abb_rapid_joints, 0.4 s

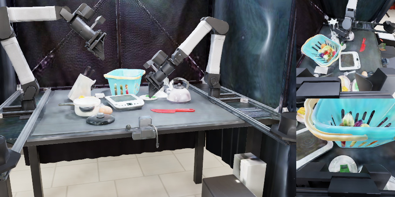R joints 1 85 36 1 15 14, 83 -136 19, 36 61 -71, 87 -49 3, 29. L joints 0 73 76 -46 1 -1, 30 130 235, 6 -73 -68, -99 -10 2, 73. Camera -1252 230 373, 93 -24 -26, -25 -97 0
T_ROB_R: MoveAbsJ [0.9,84.5,35.7,1.3,15.5,14.1], vmax, fine, tool0;
T_ROB_R: g_MoveTo 29.4;
T_ROB_L: MoveAbsJ [0.3,72.7,75.7,-45.8,0.9,-1.0], vmax, fine, tool0;
T_ROB_L: g_MoveTo 73.2;

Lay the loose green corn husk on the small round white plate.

T_ROB_R: MoveAbsJ [1.0,85.4,34.9,6.1,15.2,13.8], vmax, fine, tool0;
T_ROB_R: g_MoveTo 25.9;
